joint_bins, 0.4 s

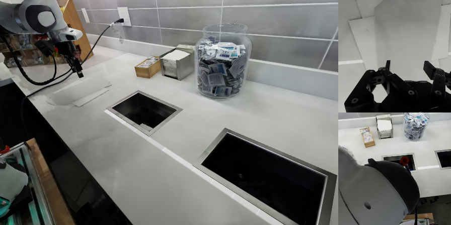R joints 18 4 19 -135 3 144 34, 417 326 98, 2 10 -99, 1 99 10, 74. Camera 224 -575 404, 51 61 -61, 71 -70 -11

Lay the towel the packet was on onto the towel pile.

125 117 122 122 127 121 120 242
